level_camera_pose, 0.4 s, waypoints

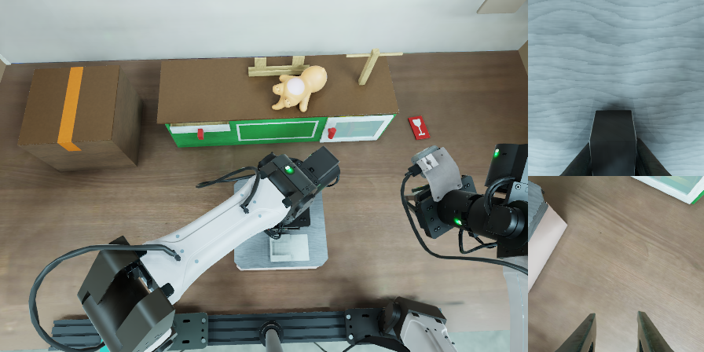R 278 561 168, -24 86 44, 88 0 48, 21. L 35 661 150, 0 100 3, 100 0 3, 20. Camera 791, 0 94 35, 100 0 0
R569640292476586544588500548021 L509665288500600503600500503020

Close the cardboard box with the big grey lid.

R569640292476586544588500548022 L509669287499600502600501503009
